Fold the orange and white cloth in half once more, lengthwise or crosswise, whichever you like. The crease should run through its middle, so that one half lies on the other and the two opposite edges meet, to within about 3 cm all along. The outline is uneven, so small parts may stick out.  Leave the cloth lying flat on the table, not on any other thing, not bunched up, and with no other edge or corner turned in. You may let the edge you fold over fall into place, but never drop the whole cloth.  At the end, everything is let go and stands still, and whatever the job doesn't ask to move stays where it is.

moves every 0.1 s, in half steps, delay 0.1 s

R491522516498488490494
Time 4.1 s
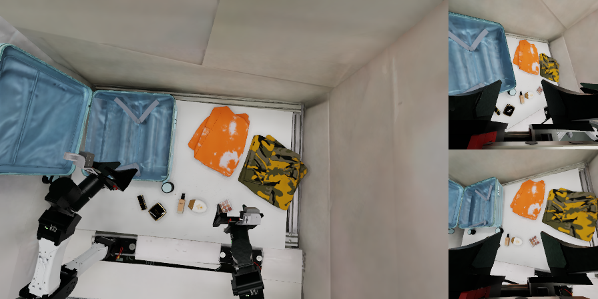C581 R505705237489544589595530496094 L412699272550542576583453471095

R482546531496476482494
R476566547494464475489
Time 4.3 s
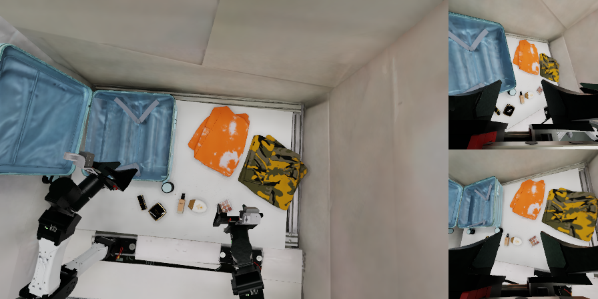C581 R505708237488546588596528499090 L412699272550542576583453471095

R471564554498458472493
R471558562501454469489
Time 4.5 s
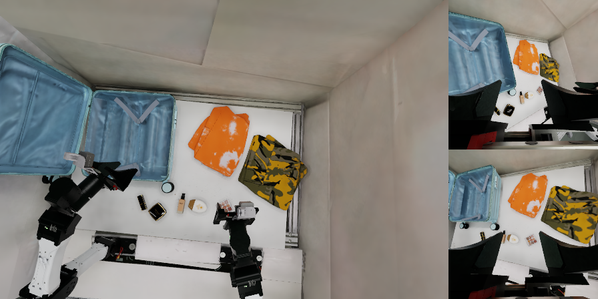C581 R503715240483551584597522506084 L412699272550542576583453471095

R467552561505452470493
R468548559507450470489
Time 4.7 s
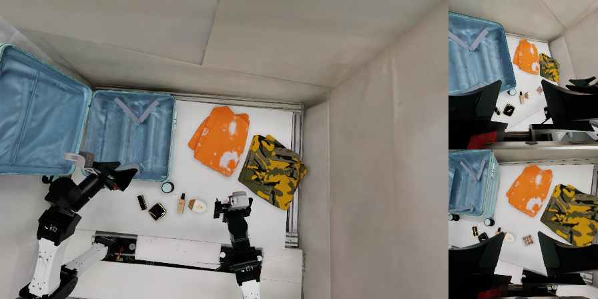C581 R501723244478557580598515516078 L412699272550542576583453471095

R469544561507450470493
R469548562507450470488
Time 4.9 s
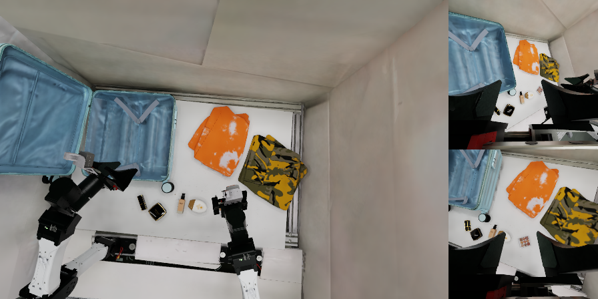C581 R499727248473559576596508527072 L412699272550542576583453471095

R471554562505450470492
R470560558505452470489
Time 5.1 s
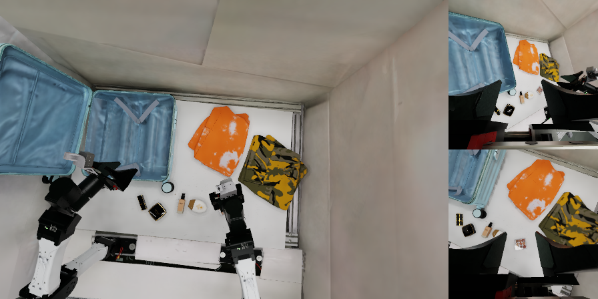C581 R497733252470562572593502537065 L412699272550542576583453471095

R470560556506452472493
R475540545506462480495
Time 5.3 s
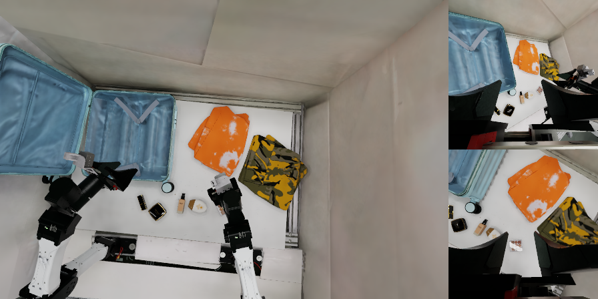C581 R495740257467567566587495549059 L412699272550542576583453471095

R475542543506464480500
R471546544506462480500
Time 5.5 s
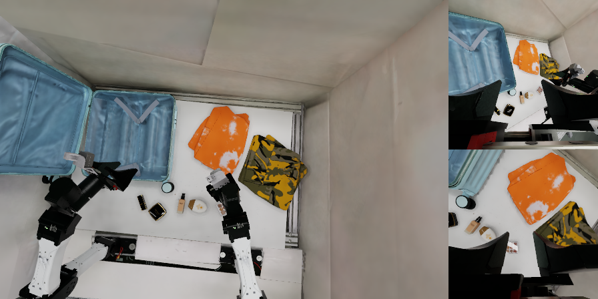C581 R495743259466569564584493553058 L412699272550542576583453471095

R471540542506466482500
R469550544504464483500
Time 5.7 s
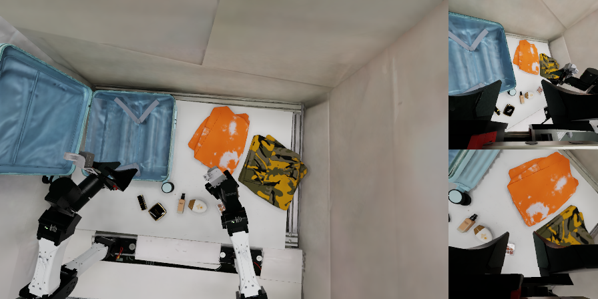C581 R494749261464571560579489560058 L412699272550542576583453471095

R468552546506464482500
R470546546507466484500
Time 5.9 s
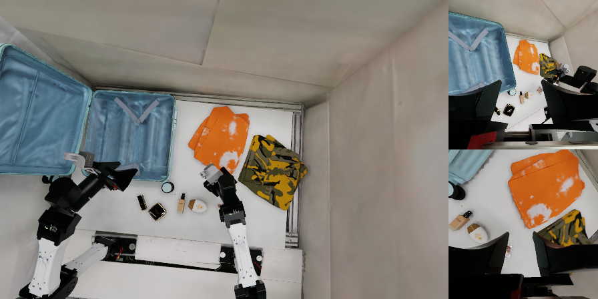C581 R493754264464574556575487565058 L412699272550542576583453471095

R466550549507464484500
R466548549507464484500
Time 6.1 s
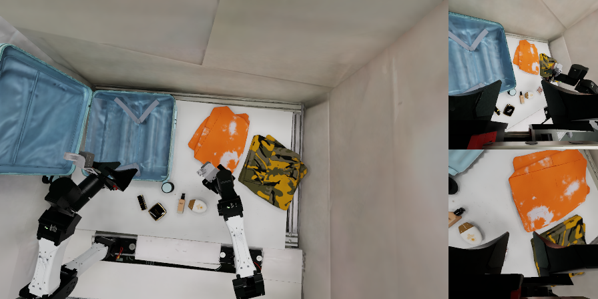C581 R491762266464578551567484572058 L412699272550542576583453471095

R465542553507466486500
R470518546510472491500
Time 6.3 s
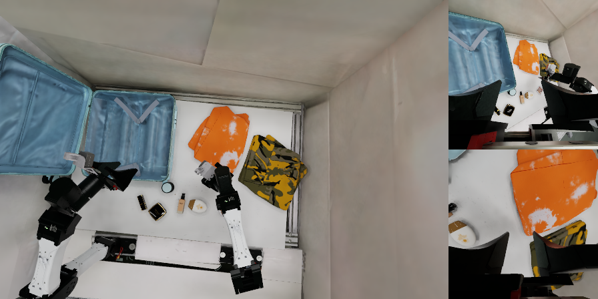C581 R490767268464580547563483576058 L412699272550542576583453471095

R471506544513476493500
R473498541513478495500
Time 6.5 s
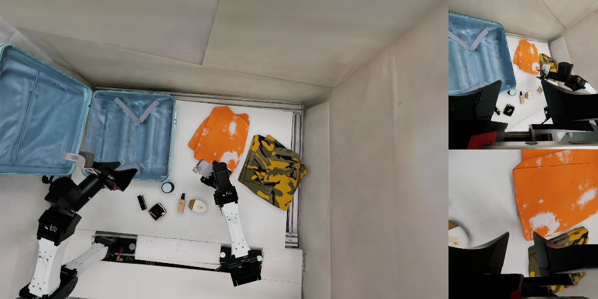C581 R489771270464582545557481580058 L412699272550542576583453471095

R471498542511480495500
R472502539509482496500
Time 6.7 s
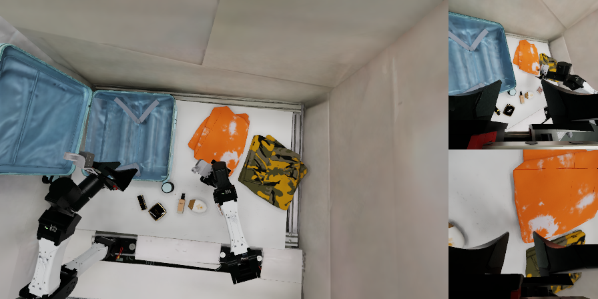C581 R488772271464582545555480581058 L412699272550542576583453471095

R477502532508484498500
R480496529508486498500
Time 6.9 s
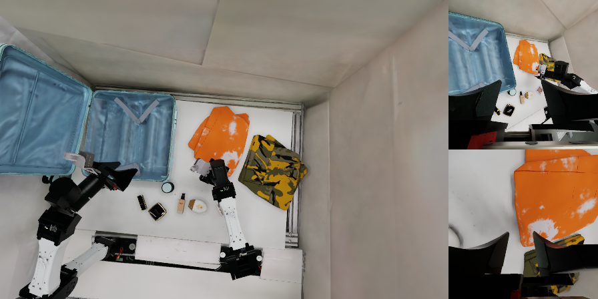C581 R488775272464583543552480583058 L412699272550542576583453471095

R480492529508488500500
R478490530508488500500
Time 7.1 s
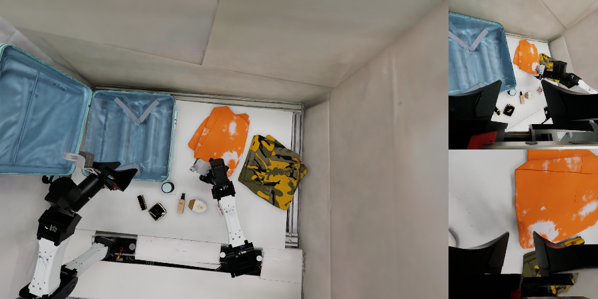C581 R488776273464583542550479584058 L412699272550542576583453471095

R478492528508488500500
R477492526508488500500
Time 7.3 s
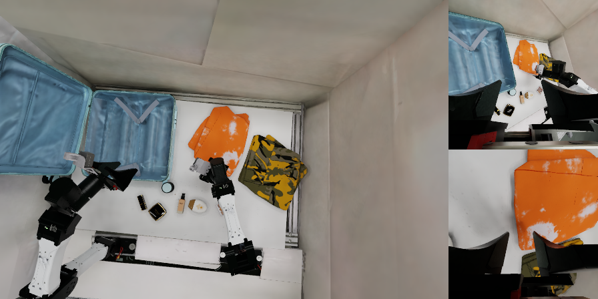C581 R488777274464584542548478585058 L412699272550542576583453471095

R478488521506490501500
R480484521507492503500
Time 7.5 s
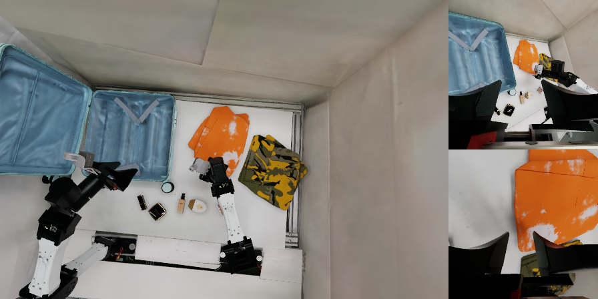C581 R487778274464584541547478586058 L412699272550542576583453471095

R482478521507494503500
R483480516507496505500
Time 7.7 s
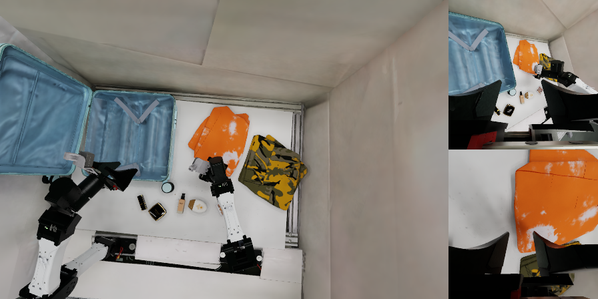C581 R487778275464584541546478586058 L412699272550542576583453471095

R483480516507496505500
R483482514505496503500
